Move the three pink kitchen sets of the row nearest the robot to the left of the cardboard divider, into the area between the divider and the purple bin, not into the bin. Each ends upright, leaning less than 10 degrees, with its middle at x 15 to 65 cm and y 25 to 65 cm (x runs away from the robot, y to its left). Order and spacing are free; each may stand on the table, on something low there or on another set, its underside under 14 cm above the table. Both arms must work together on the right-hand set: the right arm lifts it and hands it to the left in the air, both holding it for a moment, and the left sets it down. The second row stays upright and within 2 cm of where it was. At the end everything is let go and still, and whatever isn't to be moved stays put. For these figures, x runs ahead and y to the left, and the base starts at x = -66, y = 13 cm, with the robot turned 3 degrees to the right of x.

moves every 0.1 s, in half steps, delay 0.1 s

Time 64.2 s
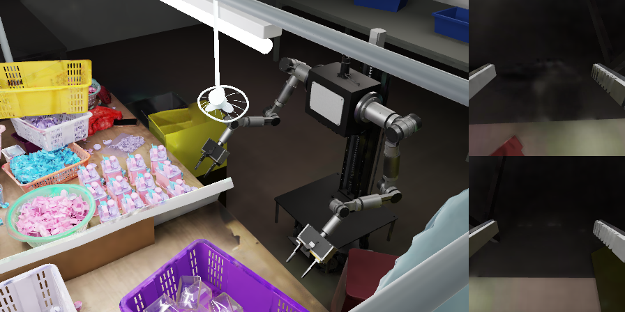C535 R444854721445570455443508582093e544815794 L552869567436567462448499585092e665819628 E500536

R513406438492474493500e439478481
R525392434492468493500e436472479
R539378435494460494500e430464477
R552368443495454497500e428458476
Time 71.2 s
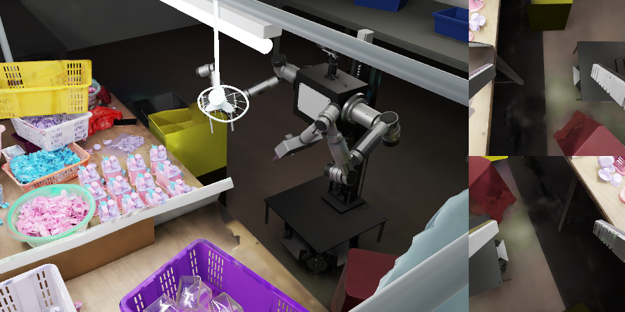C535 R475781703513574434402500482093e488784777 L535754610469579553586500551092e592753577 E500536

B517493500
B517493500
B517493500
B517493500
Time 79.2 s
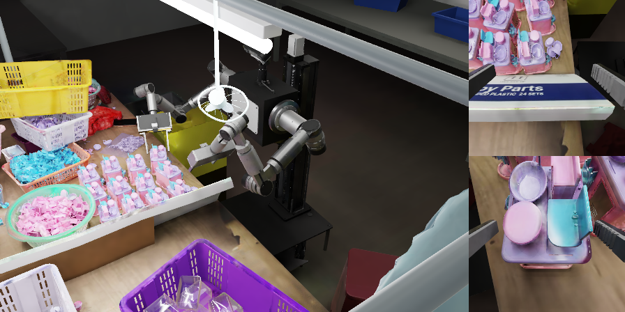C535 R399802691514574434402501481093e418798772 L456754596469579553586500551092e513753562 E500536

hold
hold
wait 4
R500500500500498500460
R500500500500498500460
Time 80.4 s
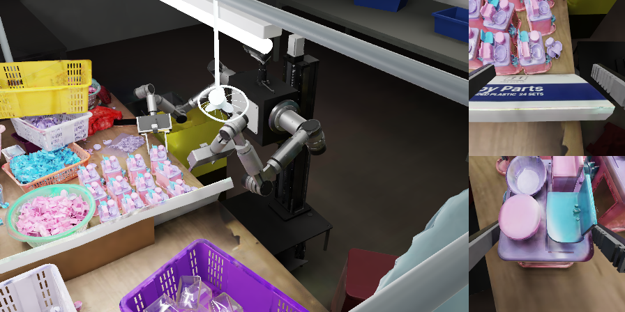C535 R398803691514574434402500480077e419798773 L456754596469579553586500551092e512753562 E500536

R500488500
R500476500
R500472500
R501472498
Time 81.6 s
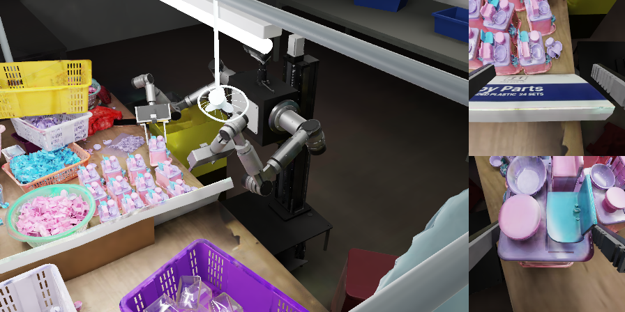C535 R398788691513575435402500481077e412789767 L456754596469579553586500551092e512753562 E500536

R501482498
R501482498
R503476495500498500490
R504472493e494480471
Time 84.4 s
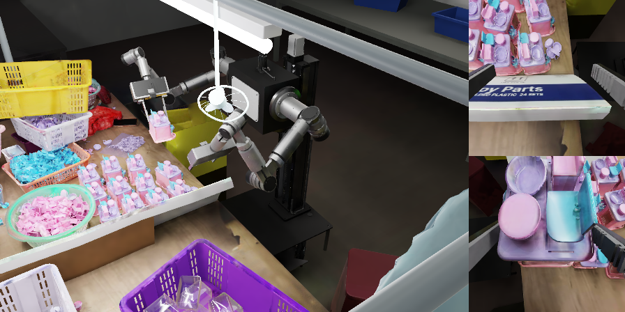C535 R404752683527575439408500460077e408755746 L456752596469579554586499551092e516749563 E500536

R506472494498496499490 L500514500
R506470494498494499490 L500512500
R504470493500494500490 L502512501
R505470491500494500490 L502510501
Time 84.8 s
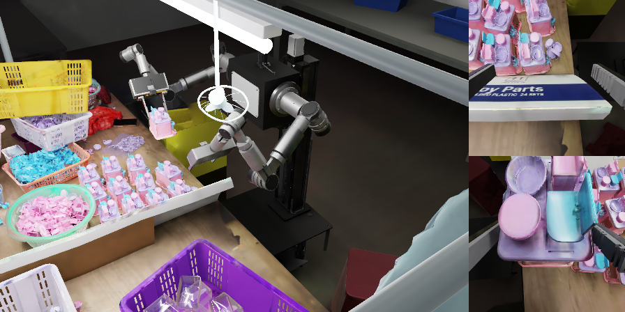C535 R405745682530574440410501456077e409749744 L456753596469579554586499551092e518747564 E500536

R505470491500494500490 L500510500
R504474493 L500512500
R503474495500496500490 L502512501
R507474492500494500490 L500514500
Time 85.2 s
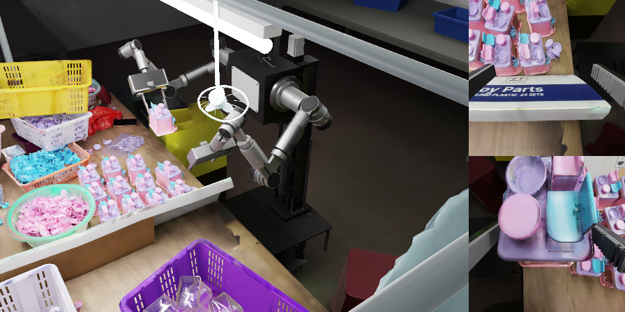C535 R406741681532574441412500453077e410743742 L456752596469579554586499551092e520746565 E500536

R506470494500494500490 L500510500
R506470494 L500510500
R505470491500494500490 L500510500
R505472491500494500490 L500512500
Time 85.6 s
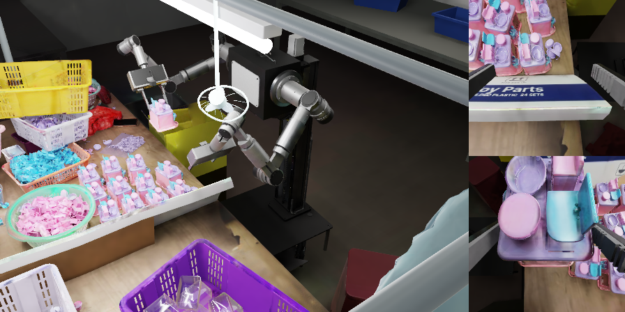C535 R407735680534574442413500450077e411737740 L456752596469579554586499551092e522744566 E500536

R503474495500496500490 L502512501
R502486497 L502514501
R501496498 L500514500
Re495500509 L500514500
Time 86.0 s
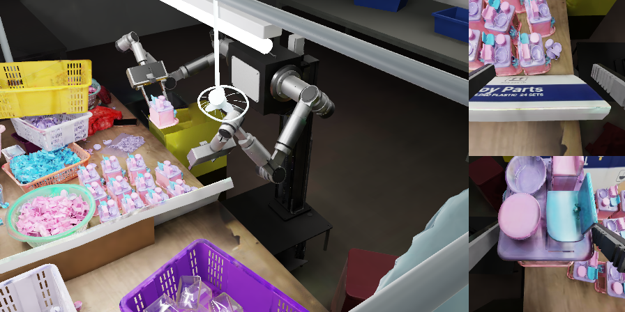C535 R408731679535574443415500448077e412732740 L456752596469579554586499551092e524742567 E500536

Re495500509 L500510500
L500508500
L501504498
hold
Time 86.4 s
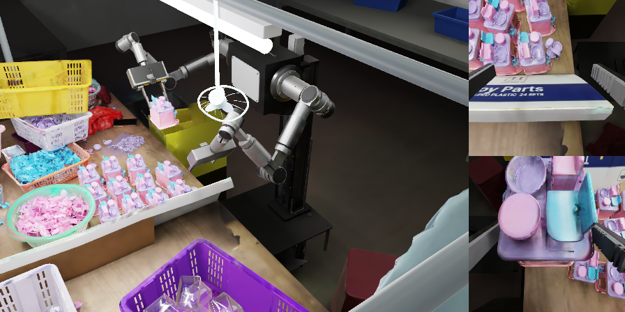C535 R408732678535575443415500448077e411732740 L456754596469579554586499551092e525743567 E500536

hold
hold
hold
hold
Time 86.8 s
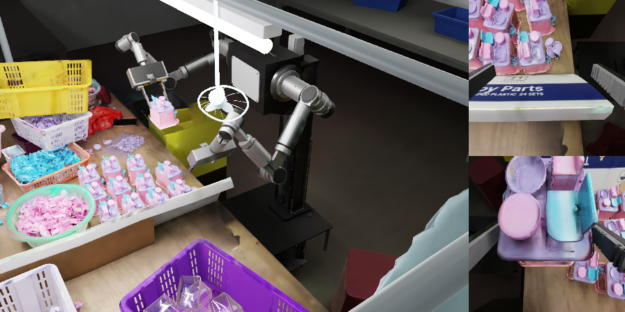C535 R408732678535574443415500447077e411732740 L456754595469579553586499551092e524743568 E500536

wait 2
L486494512503500499500e487496506
L450474545507498500500e456482523
L408444589511498502500e418460544
L381420630511502502500e393436567
L375402663507504500500e382412585
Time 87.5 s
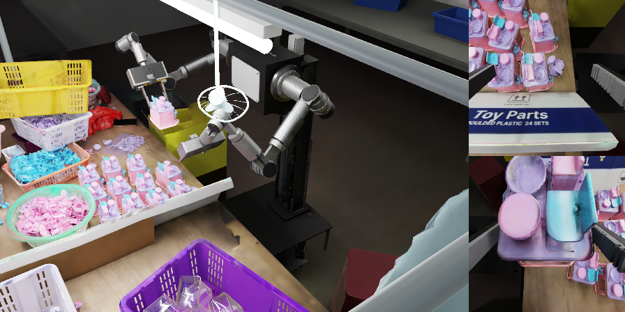C535 R408732678536574443415500447077e411732740 L443747608469576557585496552092e514737574 E500536

L388396685500504500500e388394601
L412400687493504500500e408390608
L437412672489502503500e431396603
L462434638489502503500e458416587
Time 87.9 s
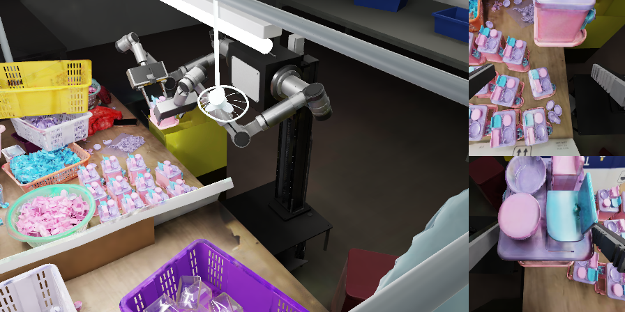C535 R408732678535574443415500447077e411732740 L420725650470577556586496550092e492716595 E500536

L482462585492502502500e479448555
L493484531e492480521
L499496506
hold
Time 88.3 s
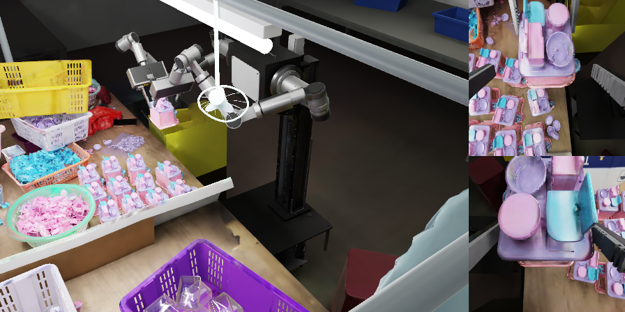C535 R408732678535574443415500447077e411732740 L417720661470579554587499549092e488709605 E500536

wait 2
L492524514500496500500e500518507
L481568544500492500500e502550524
L481576552500494500500e504554528
L493540528e503528515
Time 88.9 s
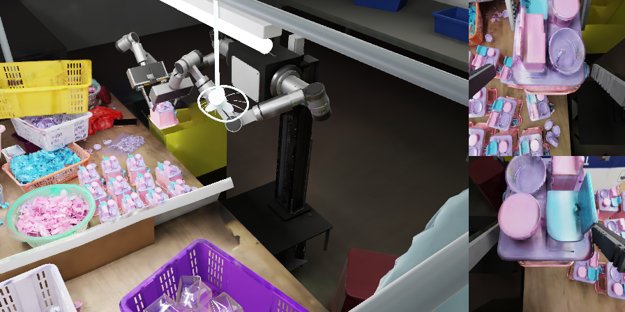C535 R408732678535574443415500447077e411732740 L415729666468579552585499553092e488713607 E500536

L499506506
hold
hold
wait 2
L500500500500500500460
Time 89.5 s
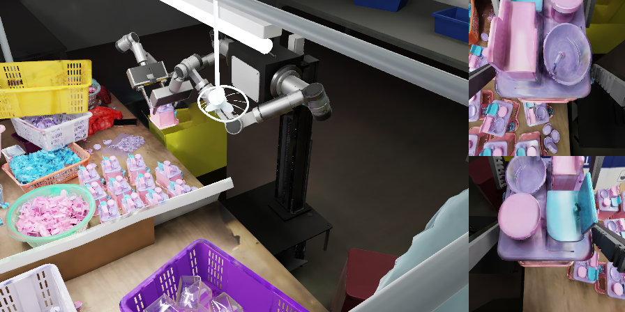C535 R408732678535574443415500447077e411732740 L414732668468579552585499553092e488716608 E500536

L500500500500500500460
L500500500500500500460
L500500500500500500460
L500500500500500500460
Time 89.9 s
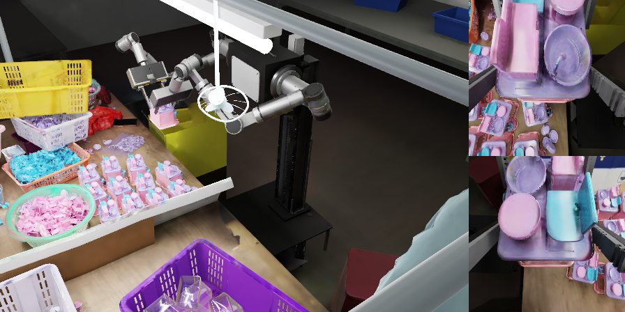C535 R408732678535575443415499447077e411732740 L414732668468579552584498554077e488716608 E500536

L500500500500500500460
hold
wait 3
R500500500500500500516
R500498500500500500516
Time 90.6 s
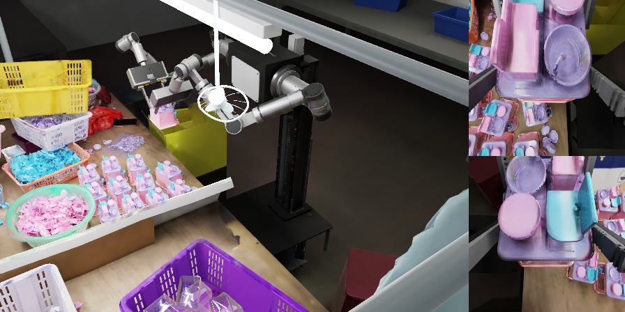C535 R408732678535575443415500447079e411732740 L414732668468579552584498554077e488716608 E500536

R500498500499498502512
hold
hold
hold
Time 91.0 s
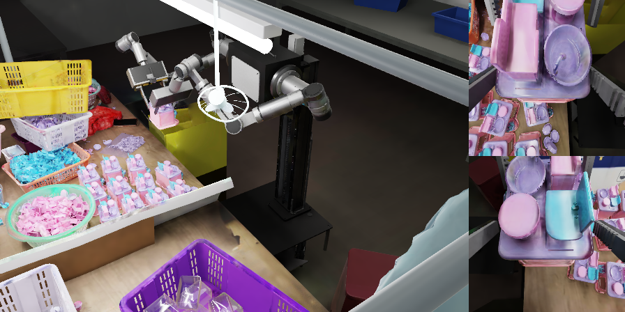C535 R408732678535574443415500448092e411732740 L414732668468579552585499553077e488716609 E500536

hold
hold
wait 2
R480502537496500495500e488506528
R446502619488500488500e464522588
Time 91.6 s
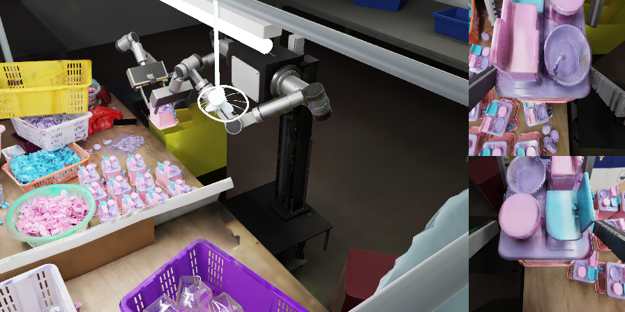C535 R407731679536574443415500447092e411733743 L414732668468579552584499554077e488716608 E500536

R429500683480502486500e456528637
R448498653484502492500e471520615
R477500570492502498500e489508554
R495500513
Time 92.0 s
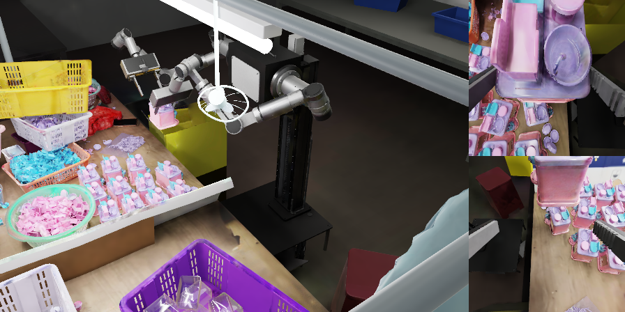C535 R396731710540564434415500448092e404737762 L414732668468579552585499553077e488716609 E500536

hold
hold
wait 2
L497498485499498502490e503504495
L491496444501486503490e507518483
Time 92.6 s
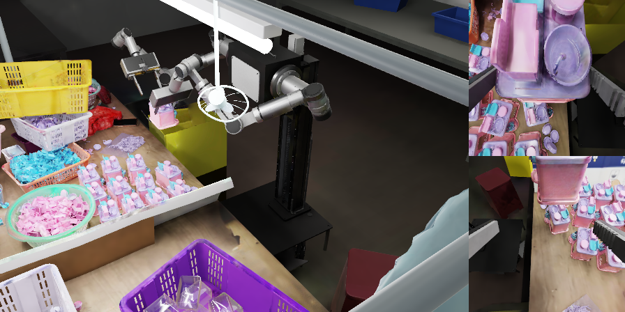C535 R396731709540564434415500448092e404737763 L414732668468579552584499553077e489717608 E500536

L484498386502470504490e515536467
L485504329502456504490e525550454
L500510279503440502490e534560446
L524518243503428499490e543566442
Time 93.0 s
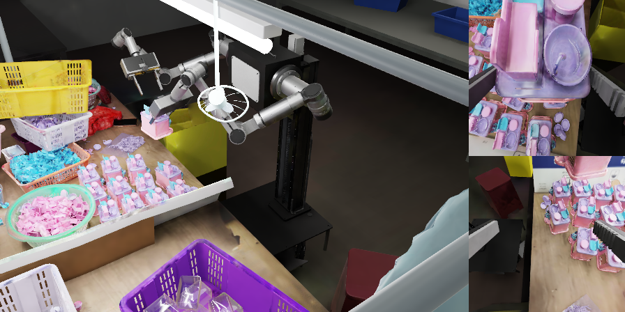C535 R396731709540564434415500448092e404737763 L412731633450577540563500578077e494726599 E500536

L558528221503420499490e553568441
L598536219504414498490e561568443
L632542236505412496490e563562449
L649538274505418496490e560554457
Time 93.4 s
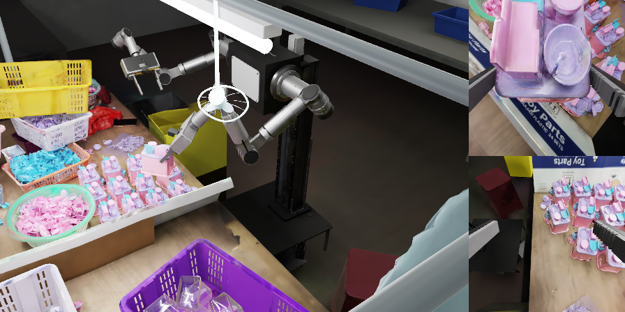C535 R396731709540564434415500448092e404737763 L427737582437577511513497599077e503738589 E500536

L648532323504428498490e555542465
L624524376501444498490e543532474
L577514432501468498490e527518486
L530504476501490498490e509504493
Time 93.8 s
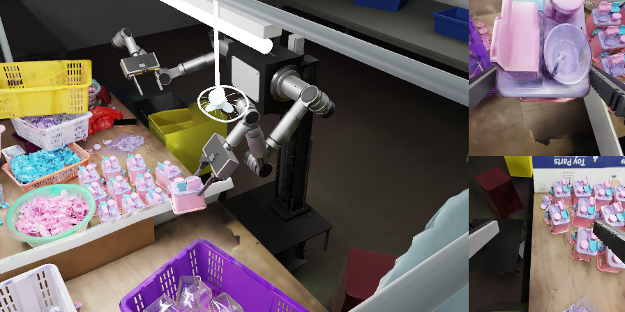C535 R396731709540564434415500447092e404737763 L457744547441579482464495593077e514747583 E500536

L505500496
hold
hold
hold
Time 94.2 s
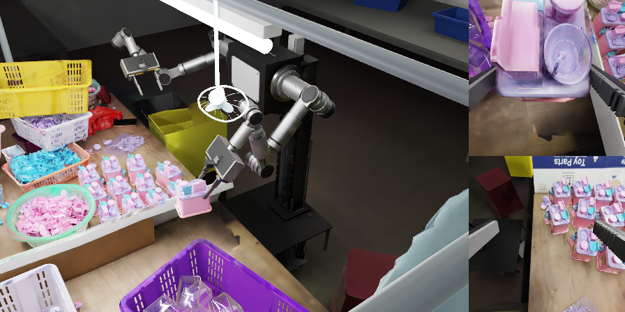C535 R396731709540564434415500447092e404737762 L458744546441579481463495593077e516749583 E500536

hold
L498512499e506510506
L491544495e521534515
L486588492e544560528
L489624491e563578542
L499648495e580586553
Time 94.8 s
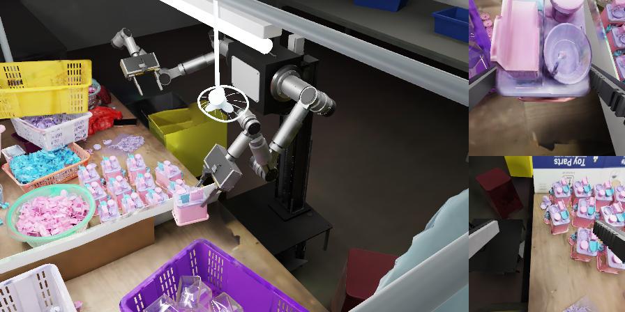C535 R396731709540564434415500447092e404737762 L455756545440578481464495593077e522756586 E500536

L512658495499500497490e591582559
L526656499498500496490e594570561
L536640503496500495490e589554558
L535610504e572538547
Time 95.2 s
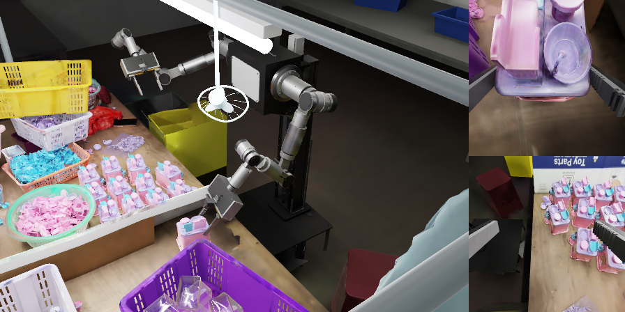C535 R396731709540564434415500447092e404737762 L458788544442579480464497593077e539771597 E500536

L525566505e545520529
L512526503e519508511
L503504499
hold
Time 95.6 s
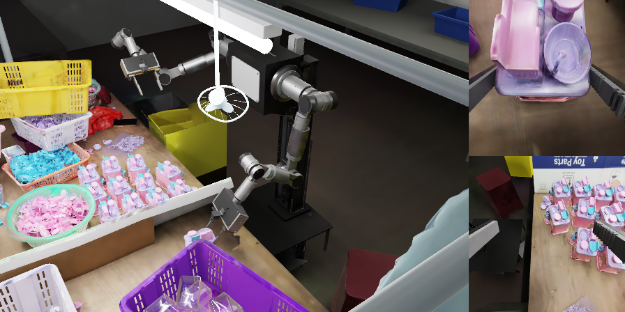C535 R396731709540564434415500447092e404737762 L463800544443579479464498593077e548776603 E500536

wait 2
L500504500
L500506500
L500508500
L500508500
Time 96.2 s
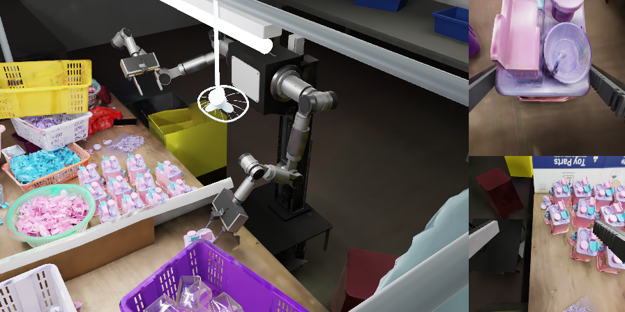C535 R396731709540564434415500447092e404737762 L462801544443579479464498593077e548776603 E500536

L499508502
L500508500
L500508500
L500508500
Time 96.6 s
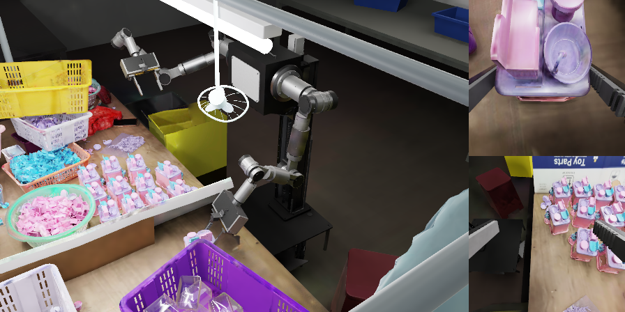C535 R396731709540564434415500447092e404737762 L462803544443579479464498593077e549776604 E500536

L500506500
L500506500
L500506500
hold
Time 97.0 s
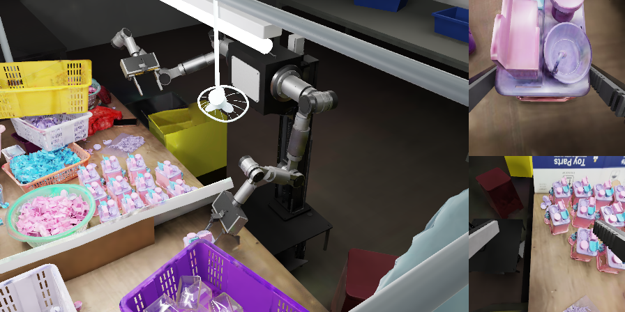C535 R396731709540564434415500447092e404737762 L462803544442579479464498593077e549776604 E500536

hold
hold
hold
L502502501498500499515
L502502501498500499515
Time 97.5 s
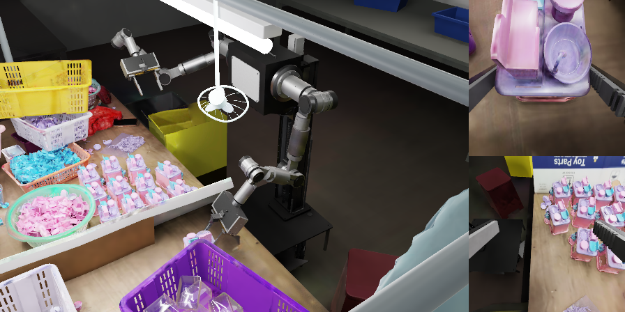C535 R396731709540564434415500447092e404737762 L462803544442578478463499593079e549776604 E500536

L501500498498500499512
hold
hold
hold
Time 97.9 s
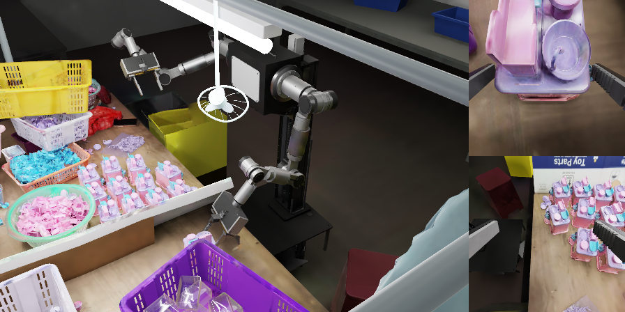C535 R396731709540564434415500447092e404737762 L462804544442579478464499593091e549776605 E500536

hold
L500488500
L500476500
L500470500
L500470500
L500472500
